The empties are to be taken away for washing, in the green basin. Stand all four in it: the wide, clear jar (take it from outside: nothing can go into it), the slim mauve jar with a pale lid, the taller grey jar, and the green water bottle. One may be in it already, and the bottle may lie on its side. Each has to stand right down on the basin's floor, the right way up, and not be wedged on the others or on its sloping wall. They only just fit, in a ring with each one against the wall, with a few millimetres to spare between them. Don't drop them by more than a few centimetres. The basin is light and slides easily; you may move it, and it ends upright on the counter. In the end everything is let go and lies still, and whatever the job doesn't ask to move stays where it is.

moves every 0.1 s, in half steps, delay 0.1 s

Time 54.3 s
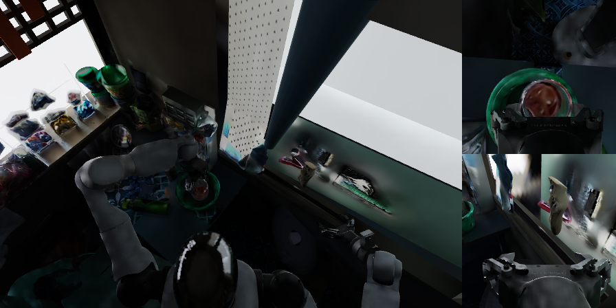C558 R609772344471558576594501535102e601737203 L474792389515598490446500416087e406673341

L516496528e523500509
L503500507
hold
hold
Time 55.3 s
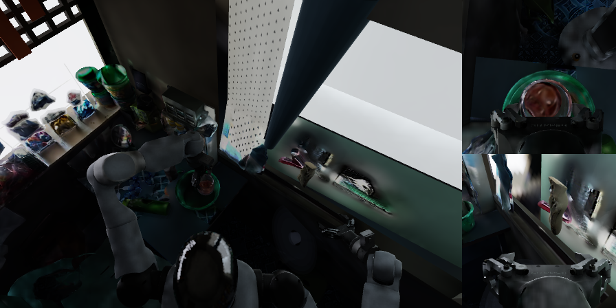C558 R609772344471558576594501535102e601737203 L477795393515598491447501415087e412675344

L498526502
L498528500
L500528500
L498528500
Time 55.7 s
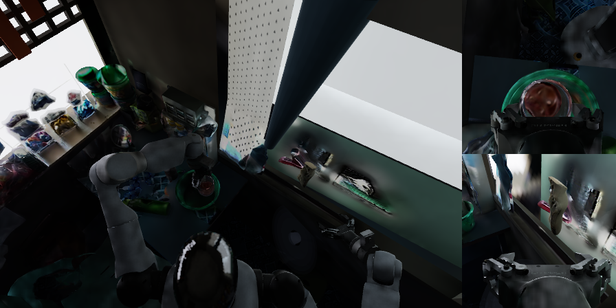C558 R609772344471558576594501535102e601737203 L477800393516598491447501415087e413677346

L498528502
L500528502
L498530502
L500520502
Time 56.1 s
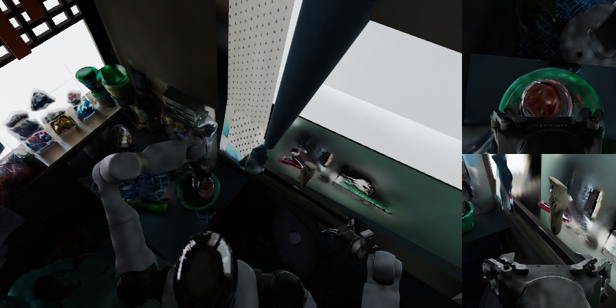C558 R609772344471558576594501535102e601737203 L477806393515598491447501415087e413680347

L498520502
L499524504e494522509
L500532502e494526511
L500522500
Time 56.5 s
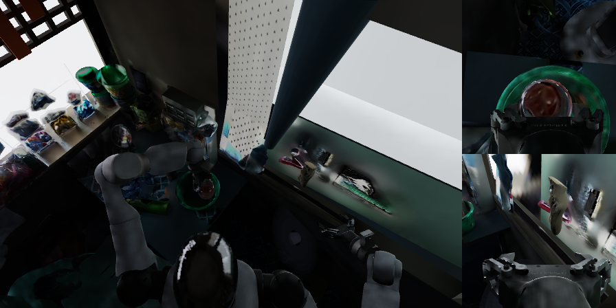C558 R609772344471558576594501535102e601737203 L477811393515598491447500415087e413683349

L499520504
L499524504
L500532502
L500522502
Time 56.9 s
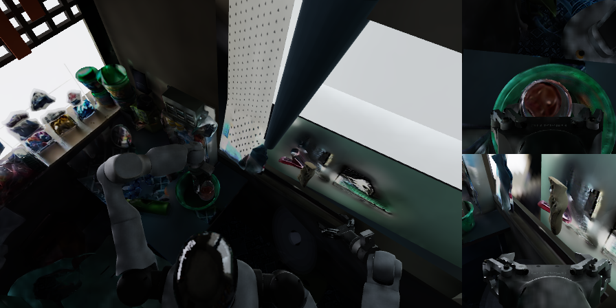C558 R609772344471558576594501535102e601737203 L477815393515598491447501415087e413686351

L498522502
L499526504
L498532502
L500522502
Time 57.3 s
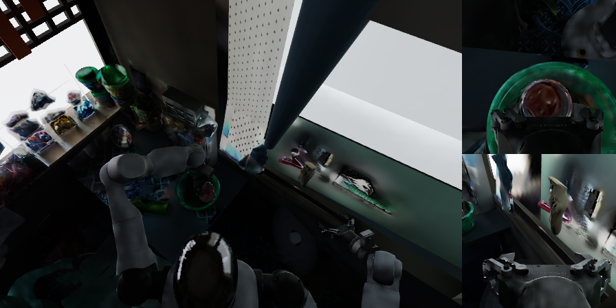C558 R609772344471558576594501535102e601737203 L477821394515598491447500415087e414689352

L500520502
L500524502
L498520502e495520505
L500516502e493518505
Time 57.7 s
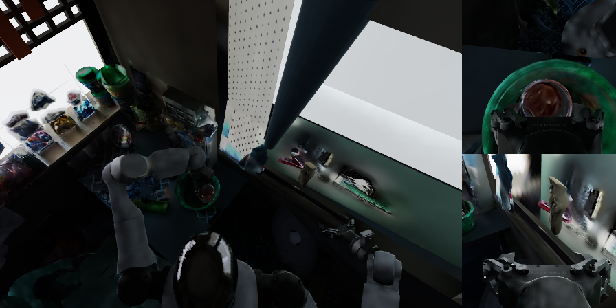C558 R609772344471558576594501535102e601737203 L477825394515598491447501415087e415692353

L502514502
L500516502
L497514503
L500508502500500500514
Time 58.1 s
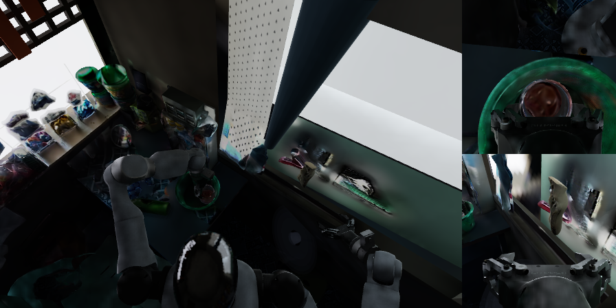C558 R609772344471558576594501535102e601737203 L477828394515598491447500415087e414695354

L500504502500502500513
L500494502500502500511
L500486500
L500476500
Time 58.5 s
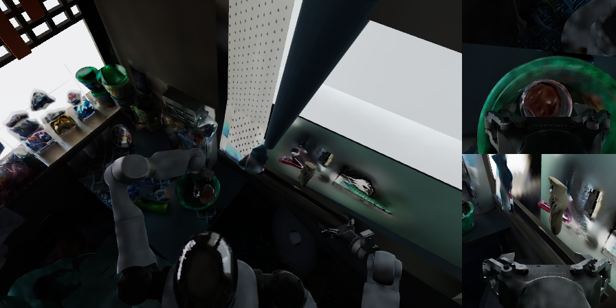C558 R609772344471558576594501535102e601737203 L476827394515598491447500415098e414694354

L500472498
L500470500
L500472500
L498472500500498498495e482490490
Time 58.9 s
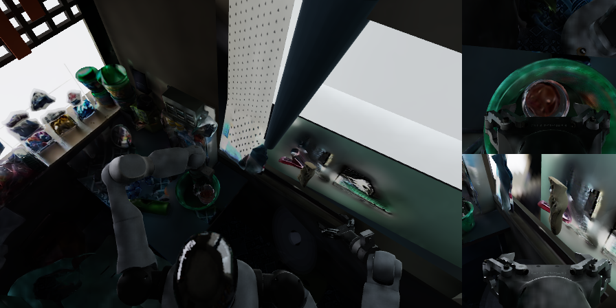C558 R609772344471558576594501535102e601737203 L476822394515598491447500415098e413691353

L494472499500496498495e478490489
L490472498
L492470498500498500500
L492470498500496500500
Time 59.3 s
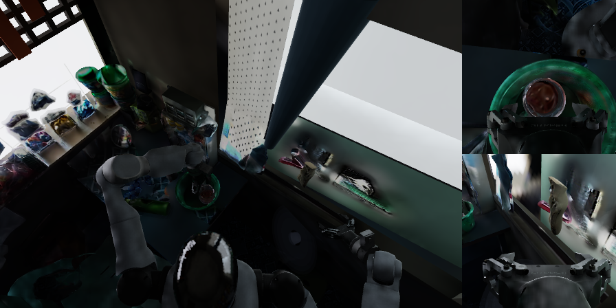C558 R609772344471558576594501535102e601737203 L475817394516598491449501414094e410689351

L494470499
L495470497500496500500
L496480499
L490482498500496498490
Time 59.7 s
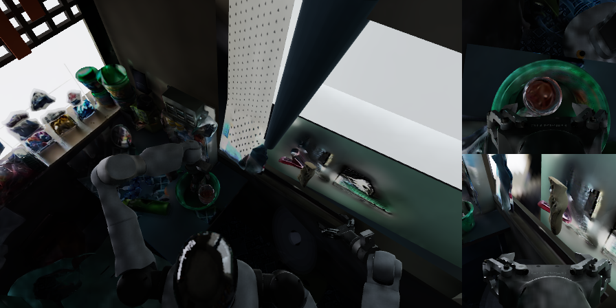C558 R609772344471558576594501535102e601737203 L474811394516598492451501413094e408686348

L484480497498494498490
L482474498500492498492
L482476498500492498500
L484478497500492498500
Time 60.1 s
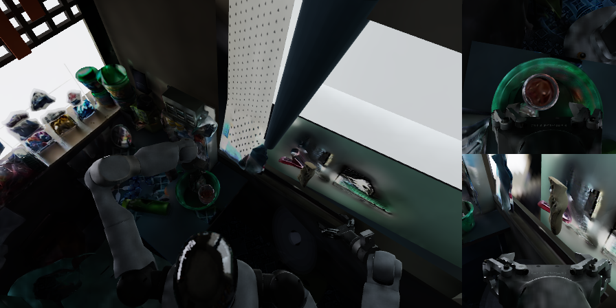C558 R609772344471558576594501535102e601737203 L471806394518598493455502411084e404684346

L488488497
L497496497
hold
hold
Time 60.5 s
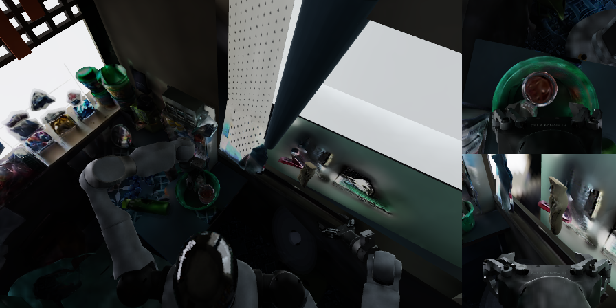C558 R609772344471558576594501535102e601737203 L469805394519598494457502410084e401684344

hold
L490502518498488498500e492508500
L458506569498458489500e467530499
L405516629500422482500e438556493
L340526662502398482500e420572483
L294536650499394485500e419574476
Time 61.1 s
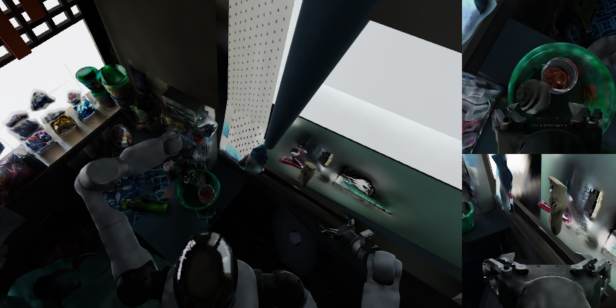C558 R609772344471558576594501535102e601737203 L453808414530595504504503400084e392691343

L291538612498408489500e432564473
L346526567499440494500e457542480
L432510528500476498500e483516492
L488500510
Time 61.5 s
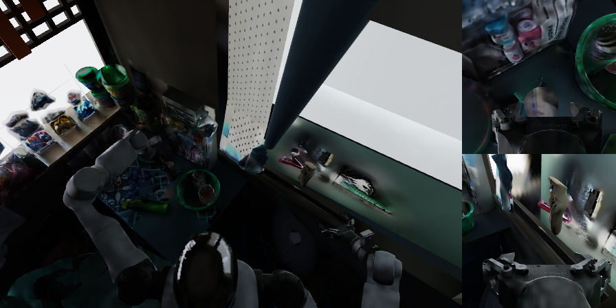C558 R609772344471558576594501535102e601737203 L424813429531594516546500411084e382701339

hold
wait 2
L504512501
L504524501
L504524499
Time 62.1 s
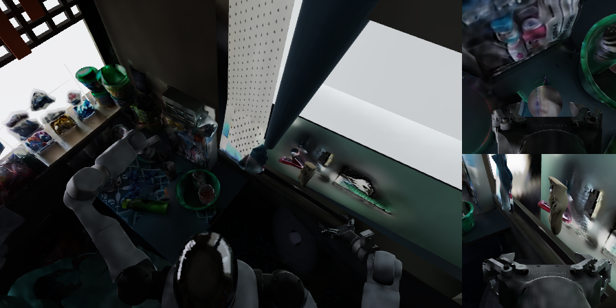C558 R609772344471558576594501535102e601737203 L423815429530594517547500412084e382702339

L502522502
L501524504
L500520502
L500514502500500500487e509498506
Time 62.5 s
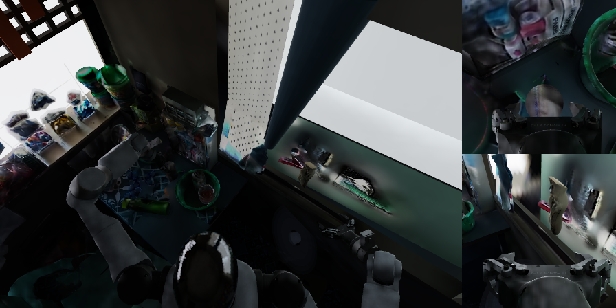C558 R609772344471558576594501535102e601737203 L424820429530594516547500412084e383704341

L501510504502500500487e511496506
L498508502502500500460
L498502500500500500460
L500498500500500500460
